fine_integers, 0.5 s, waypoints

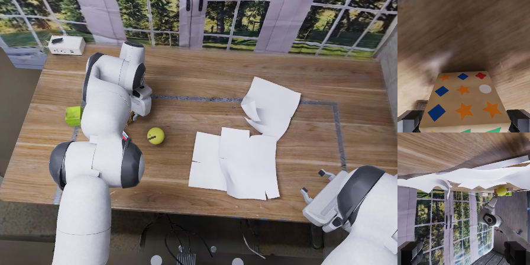R 393 -364 131, 71 71 0, -71 71 0, 78. L 665 313 45, -47 22 -86, -47 -88 3, 76. Camera 68 -6 1128, 44 2 -90, 6 -100 0
39310,-36408,13079,-6154,14853,6164,7800,66463,31303,4453,-28420,7176,8023,7634

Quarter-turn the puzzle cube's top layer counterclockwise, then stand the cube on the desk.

39320,-36410,13081,-6146,14849,6168,7800,66727,31186,4310,-28587,6721,7699,6401
